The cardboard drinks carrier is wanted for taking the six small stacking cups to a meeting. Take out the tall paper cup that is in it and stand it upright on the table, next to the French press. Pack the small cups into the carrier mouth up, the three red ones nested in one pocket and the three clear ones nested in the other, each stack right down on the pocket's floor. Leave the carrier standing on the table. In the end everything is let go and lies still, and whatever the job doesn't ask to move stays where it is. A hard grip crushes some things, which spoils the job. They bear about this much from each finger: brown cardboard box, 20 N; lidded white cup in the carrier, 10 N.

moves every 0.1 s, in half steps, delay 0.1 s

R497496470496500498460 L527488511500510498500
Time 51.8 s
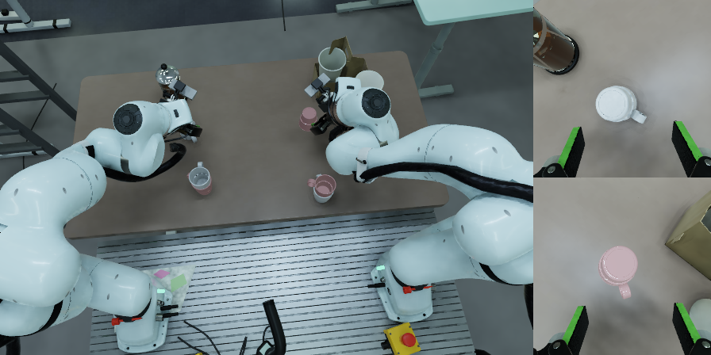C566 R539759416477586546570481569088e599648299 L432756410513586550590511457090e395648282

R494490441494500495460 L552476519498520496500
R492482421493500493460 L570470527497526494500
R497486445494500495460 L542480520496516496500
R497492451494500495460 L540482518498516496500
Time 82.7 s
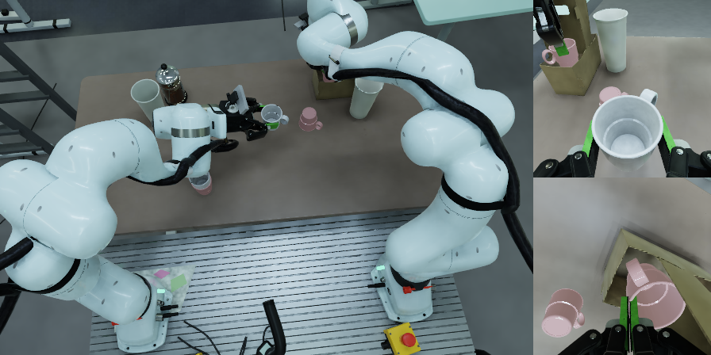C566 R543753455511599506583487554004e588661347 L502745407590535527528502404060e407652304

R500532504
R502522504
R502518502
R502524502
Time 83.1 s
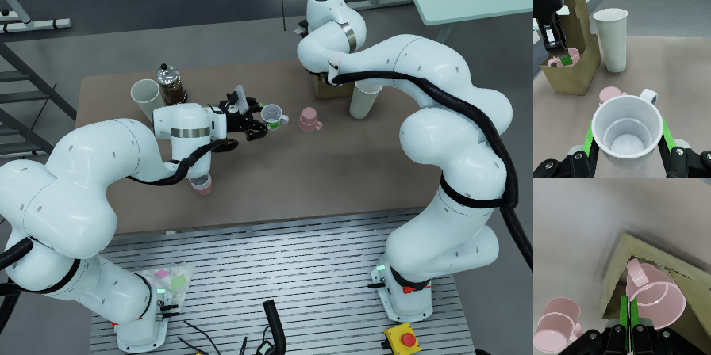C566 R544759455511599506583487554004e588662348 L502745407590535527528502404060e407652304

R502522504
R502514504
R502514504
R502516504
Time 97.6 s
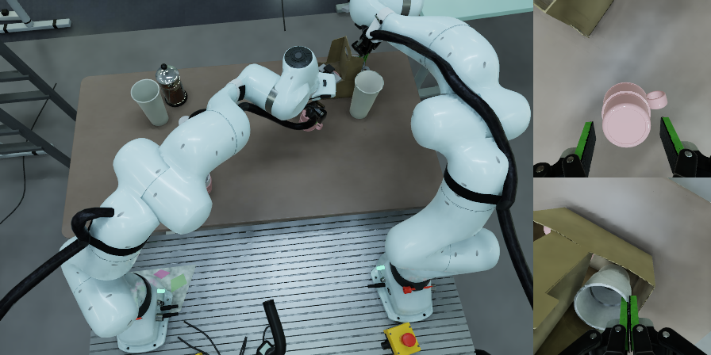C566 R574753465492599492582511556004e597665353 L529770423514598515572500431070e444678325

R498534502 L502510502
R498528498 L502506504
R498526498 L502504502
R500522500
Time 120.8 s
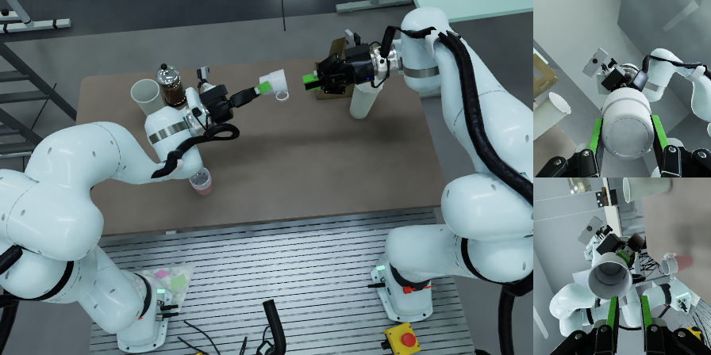C566 R521706408403523490524597491025e597648304 L499705406591469528492423437050e402650302

R500500500497502506500 L500486504507500491490
R498496502 L500480500
L500482498
L498490500
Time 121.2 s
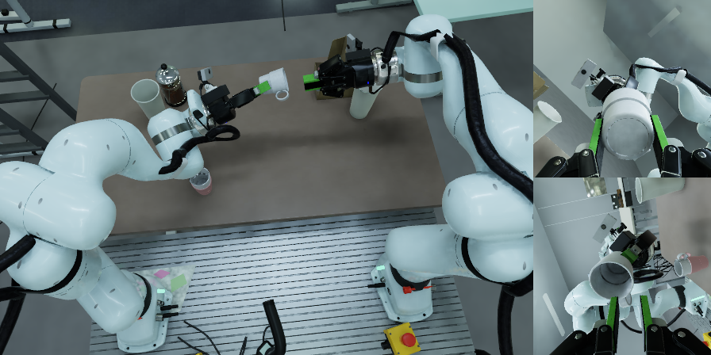C566 R521705408402517492517598489025e598648304 L499705407589463525487425435050e405652306

L500488500
L500490500
L500494500
hold
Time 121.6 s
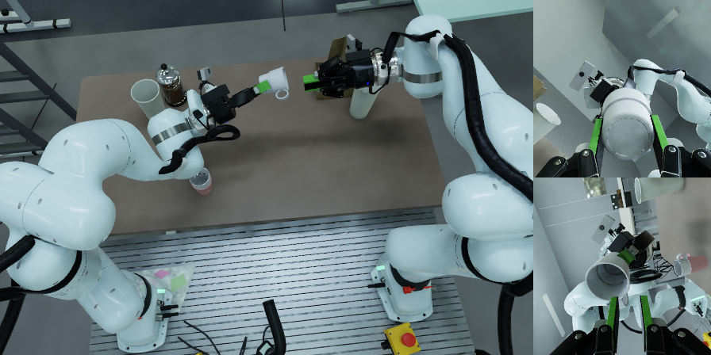C566 R521706408402517492518598488025e598648304 L499704407589462525487426434050e405652306

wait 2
R480502502
R461504504500500498500
R463504505
R474504503
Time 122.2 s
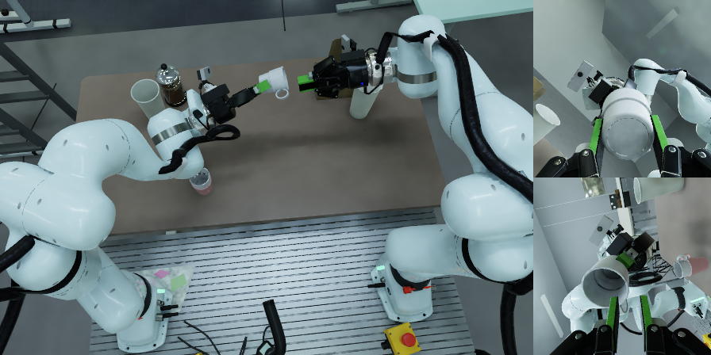C566 R516706408402518492519598489025e597648304 L499703407589461525487426434050e405652306

R482502502
R476504502
R482504502
R490500503
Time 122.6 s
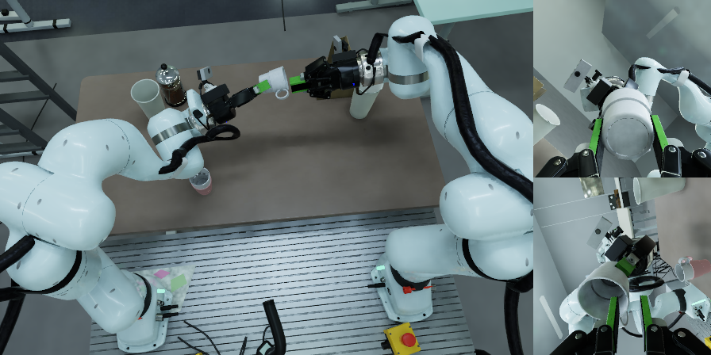C566 R512707408402518492519597489025e597648305 L499703407589461525487426434050e405652306

R490502501
R484502500
R488502501
R490502501
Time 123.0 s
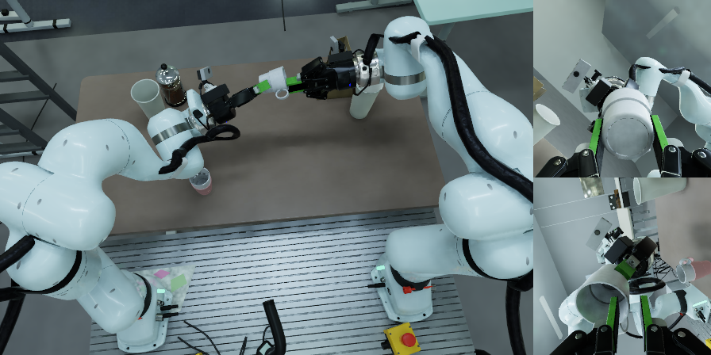C566 R510707407402518492519597489025e596648305 L499703407589461525487426434050e405652306

R490502501
R490502501500500500474
R494502503500500500474
R498500504500500500476
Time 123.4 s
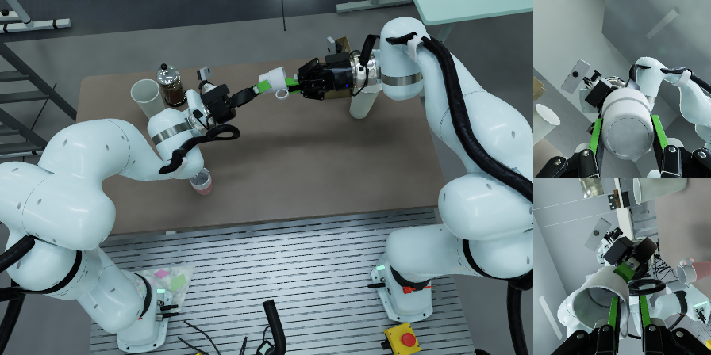C566 R508708407402518492519597489023e596648306 L499703407589461525487426434050e405652306

R496500502500500500487
R498502502500500500495
R498502500500500500495
R498502500500500500495
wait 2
L500500500500500500520
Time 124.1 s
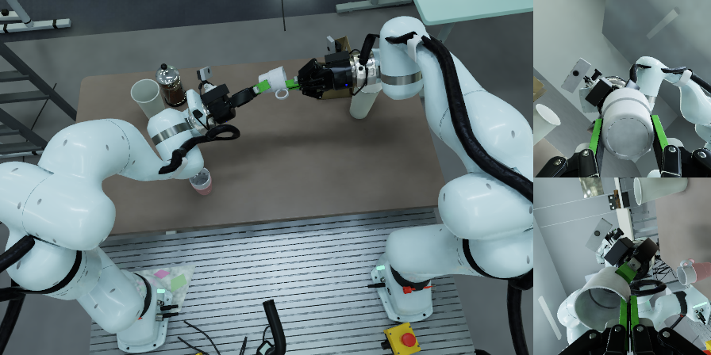C566 R508707408402519492519597489004e596648306 L499703407589461525487426434050e405652306

L500500500500500500520
L500500500500500500520
L498502500500500502513
R532488505 L472514495498500502505
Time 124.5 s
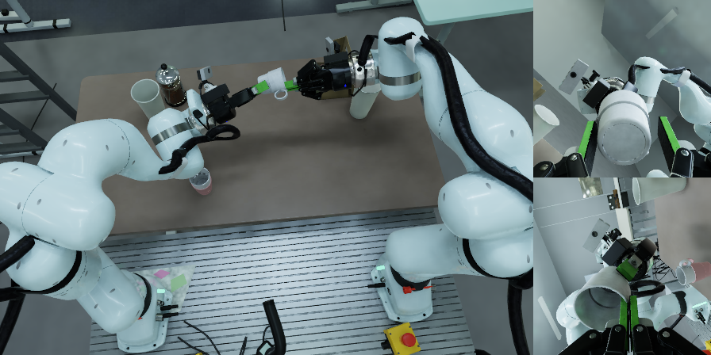C566 R507708407402519492520597489004e596648306 L499703407589461525487426434068e405652305

R560480506 L449522487
R571472509507496489495 L436514492486504499506
R557470510512492477495 L444502501474508499506
R544466522513492471495 L463490512472508501505
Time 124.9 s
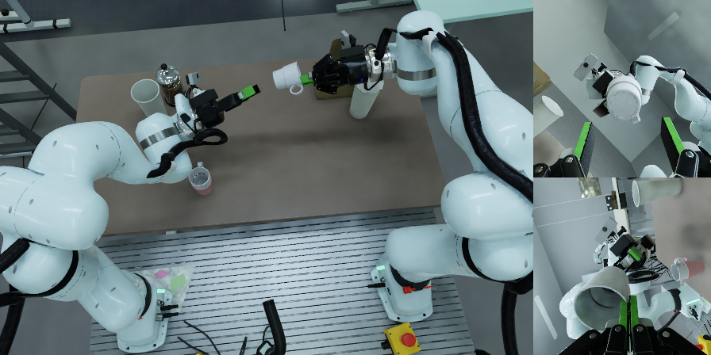C566 R518704410403523491524597493004e597648305 L490706406589463526485422440074e402651304

R551468535510492475496 L471492511476506500500
R558472540510492479496 L477496508478504500500
R536482526505494486496 L485500505488502501500
R533492529505496486496 L481496506488504501500
